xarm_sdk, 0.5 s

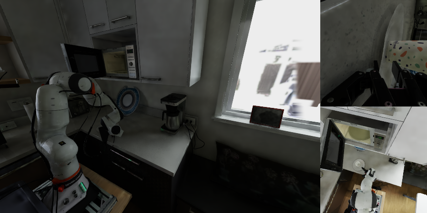R 460 225 27, 40 79 -47, 21 42 88, 30. Camera -152 -676 648, 82 44 -36, 46 -89 -2
arm.set_servo_cartesian([459.7, 225.4, 26.7, 117.8, 0.2, 153.6])
arm.set_gripper_position(287)

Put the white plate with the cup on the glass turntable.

arm.set_servo_cartesian([459.9, 225.2, 27.7, 117.8, 0.2, 153.6])
arm.set_gripper_position(0)
